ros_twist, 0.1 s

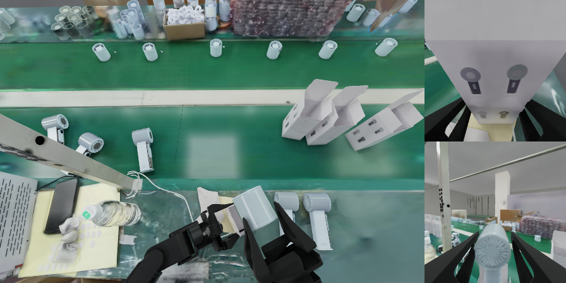R 405 -188 314, 85 39 35, 41 -91 1, 57. L 407 -170 74, 40 -89 -20, -91 -41 1, 69. Camera 403 -108 643, 39 1 -92, 0 -100 -2

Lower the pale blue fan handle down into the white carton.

right_twist: {linear: {x: -0.005, y: -0.002, z: -0.143}, angular: {x: 0.00, y: 0.00, z: 0.00}}
right_gripper: {position: 0.016}
left_twist: {linear: {x: 0.000, y: 0.000, z: 0.000}, angular: {x: 0.00, y: 0.00, z: 0.00}}
left_gripper: {position: 0.029}
